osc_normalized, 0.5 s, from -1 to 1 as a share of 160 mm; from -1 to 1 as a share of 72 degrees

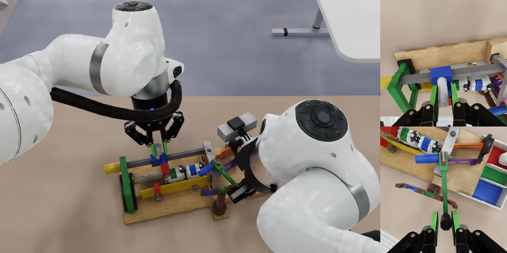R 361 -76 133, 21 15 -97, 57 -82 0, 25. L 486 113 121, -19 -8 -98, 21 -98 4, 23. Camera -13 47 836, 62 -1 -79, -2 -100 0

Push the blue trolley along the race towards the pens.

[0.000, 0.000, 0.000, 0.000, 0.000, 0.000, 0.99, 0.000, -0.002, 0.000, 0.000, 0.000, 0.000, 0.47]
